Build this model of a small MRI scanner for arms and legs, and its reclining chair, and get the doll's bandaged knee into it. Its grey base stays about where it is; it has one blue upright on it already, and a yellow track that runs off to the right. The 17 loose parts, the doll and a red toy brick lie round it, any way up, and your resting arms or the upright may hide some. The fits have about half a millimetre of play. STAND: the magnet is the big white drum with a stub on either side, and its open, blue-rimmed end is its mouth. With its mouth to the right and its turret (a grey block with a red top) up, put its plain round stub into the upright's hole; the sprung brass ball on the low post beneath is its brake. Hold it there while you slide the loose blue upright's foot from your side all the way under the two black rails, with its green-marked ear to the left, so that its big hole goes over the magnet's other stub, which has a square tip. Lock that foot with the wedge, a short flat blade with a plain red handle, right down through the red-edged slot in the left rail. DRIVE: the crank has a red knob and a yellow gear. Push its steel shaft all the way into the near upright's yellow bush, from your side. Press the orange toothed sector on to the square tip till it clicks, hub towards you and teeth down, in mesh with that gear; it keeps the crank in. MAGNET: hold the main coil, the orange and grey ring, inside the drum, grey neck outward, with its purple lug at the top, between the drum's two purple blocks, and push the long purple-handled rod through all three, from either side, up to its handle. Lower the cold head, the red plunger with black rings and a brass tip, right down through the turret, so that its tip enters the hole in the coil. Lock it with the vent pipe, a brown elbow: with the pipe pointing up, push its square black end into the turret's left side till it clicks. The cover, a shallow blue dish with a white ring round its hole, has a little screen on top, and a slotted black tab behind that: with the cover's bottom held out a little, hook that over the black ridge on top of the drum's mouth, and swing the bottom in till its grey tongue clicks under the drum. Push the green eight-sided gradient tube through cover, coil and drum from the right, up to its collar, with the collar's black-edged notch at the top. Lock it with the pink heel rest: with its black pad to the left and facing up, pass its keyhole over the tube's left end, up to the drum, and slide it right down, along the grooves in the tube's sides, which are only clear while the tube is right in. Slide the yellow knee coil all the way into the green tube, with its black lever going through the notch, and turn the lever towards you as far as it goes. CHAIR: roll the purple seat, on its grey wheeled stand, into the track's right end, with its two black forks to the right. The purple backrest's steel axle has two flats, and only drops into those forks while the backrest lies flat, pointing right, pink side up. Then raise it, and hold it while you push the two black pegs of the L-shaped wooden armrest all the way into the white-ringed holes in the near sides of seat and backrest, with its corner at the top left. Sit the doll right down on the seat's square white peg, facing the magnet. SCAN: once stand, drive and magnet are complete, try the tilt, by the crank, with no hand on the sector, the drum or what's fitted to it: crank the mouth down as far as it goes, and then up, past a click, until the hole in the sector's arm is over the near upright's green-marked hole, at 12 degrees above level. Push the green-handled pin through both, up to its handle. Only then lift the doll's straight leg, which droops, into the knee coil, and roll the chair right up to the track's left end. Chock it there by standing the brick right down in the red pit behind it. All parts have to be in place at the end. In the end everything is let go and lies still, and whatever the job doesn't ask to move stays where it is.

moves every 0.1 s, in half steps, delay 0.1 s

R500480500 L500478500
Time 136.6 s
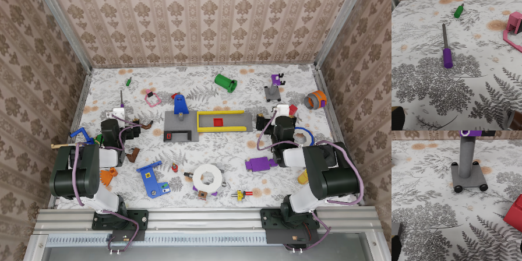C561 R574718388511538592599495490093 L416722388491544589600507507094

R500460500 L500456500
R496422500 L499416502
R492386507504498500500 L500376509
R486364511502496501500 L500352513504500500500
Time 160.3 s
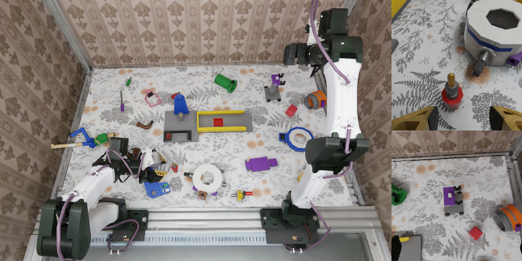C561 R585655403506575566600498493093 L465719332586549514518496402041

L513512519506496505500
L512508521506496505500
L512508521507496503500
L512508521507496503500
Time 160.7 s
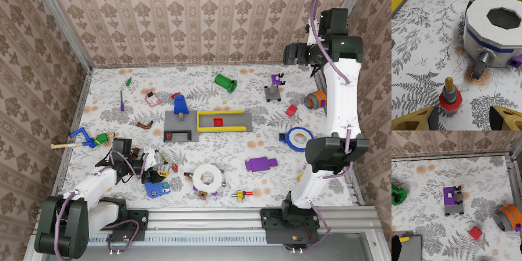C561 R585655403506575566600498493093 L467720332586549513518495402041

L513508519509496504500
L514506522509496504500
L514506522509496504500
L513508524509496504500
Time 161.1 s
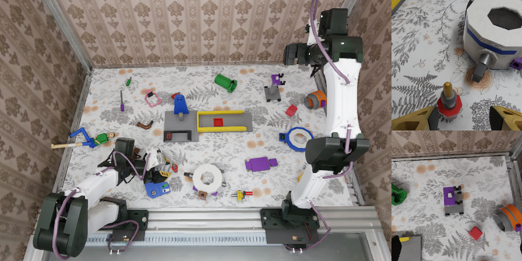C561 R585655403506575566600498493093 L469721333586549513518495402041

L514508522509496504500
L516506523509496504500
L516506523509496504500
L516506523509496504500
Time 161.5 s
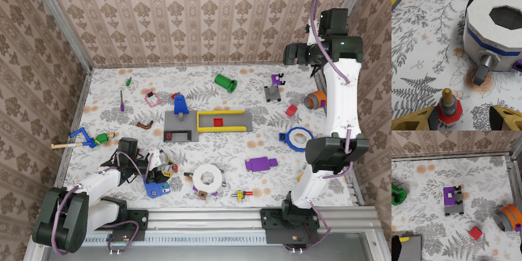C561 R585655403506575566600498493093 L471723333586550512518494402041

L516506523510496502500
L516506523510496502500
L516504523510494502500
L511500523512494503500
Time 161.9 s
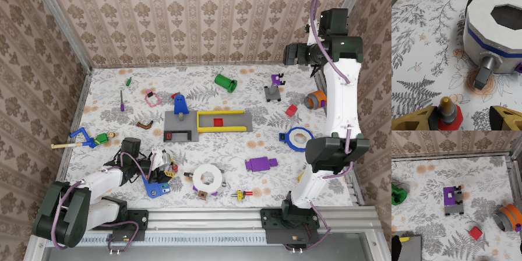C561 R585655403506575566600498493093 L472724333586550512517494402041

L509498522512494503500
L505498522510494502500
L504498520510496502500
L505498518510496502500
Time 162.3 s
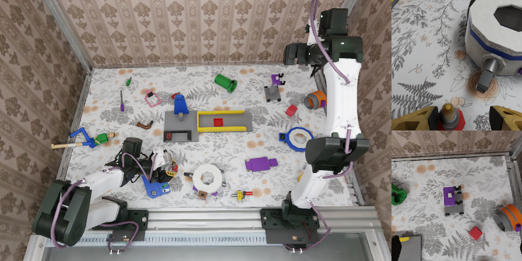C561 R585655403506575566600498493093 L473724334585550513518495402041

L505500518510496502500
L504498515508498502500
L501500512506498501500
L501498507
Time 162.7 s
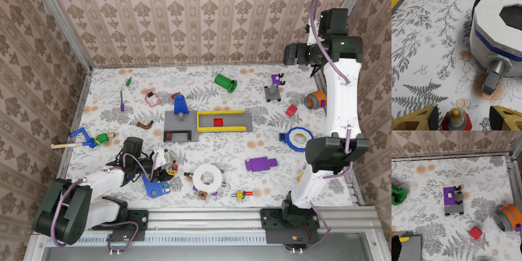C561 R585655403506575566600498493093 L473725335585551515519497402041

L500498504
hold
hold
hold
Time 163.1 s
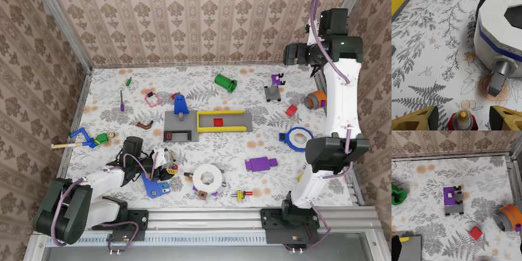C561 R585655403506575566600498493093 L473724336585550517520499402041

L501500498497500501460
L501500498497500501460
L501500498498500499483
L501500498498500499488
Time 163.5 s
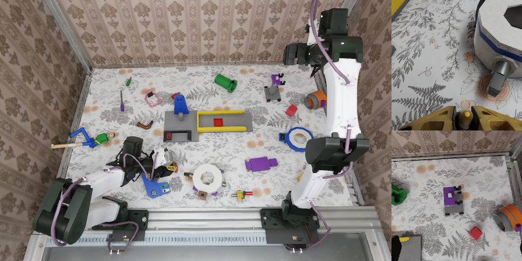C561 R585655403506575566600498493093 L473724336585550517520499402013

L501500498500500500488
L501500498500500500488
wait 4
L498480499
L498460499
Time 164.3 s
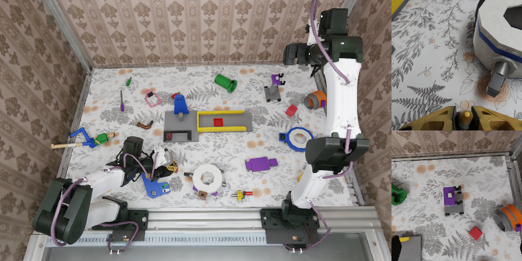C561 R585655403506575566600498493093 L474724336585550517520499402013

L495442511497498505490
L493428528498494510490
L488428543494490517490
L479438543491486524490
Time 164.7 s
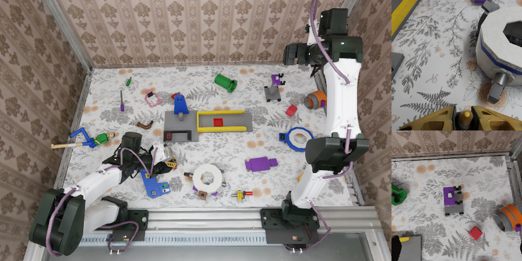C561 R585655403506575566600498493093 L473717338583552518522499402013

L470450544488484530490
L465458545486484533490
L457472548483484541490
L449478551481482544490
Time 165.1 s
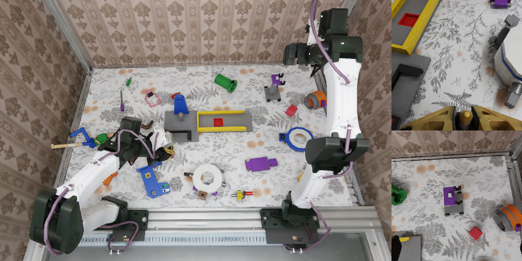C561 R585655403506575566600498493093 L471706348574564521529499404013

L442486552481482549490
L437492550480482550490
L432504545480486552490
L427510541480486552490
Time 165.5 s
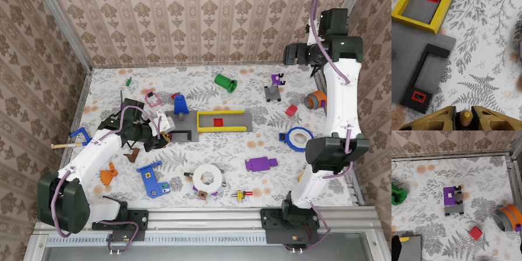C561 R585655403506575566600498493093 L466703356558578522537498407013

L423514536480490552490
L420514533480492552490
L419514530480494552490
L416514527480494552490
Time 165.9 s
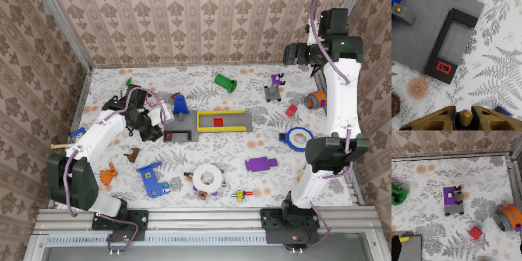C561 R585655403506575566600498493093 L457706365534592517543500410013

L416516522478498551490
L414518519477498553490
L416518513476500551490
L418518510477502549490
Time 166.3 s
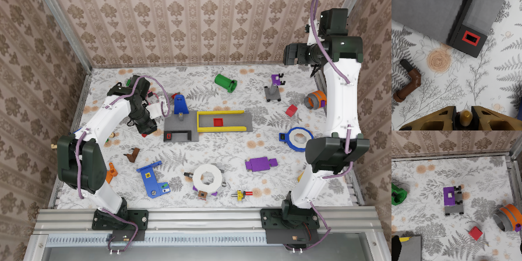C561 R585655403506575566600498493093 L450709370515598510544503410013

L421518507477504544490
L425520504478504541490
L430520502478504538490
L433520501478504536490
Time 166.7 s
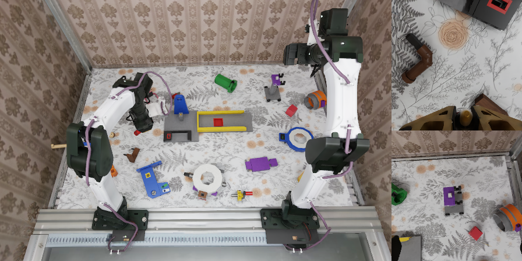C561 R585655403506575566600498493093 L442713373497600502543503410013

L437520501480506533490
L438520499481506531490
L442518497480506528490
L445516498480506528490
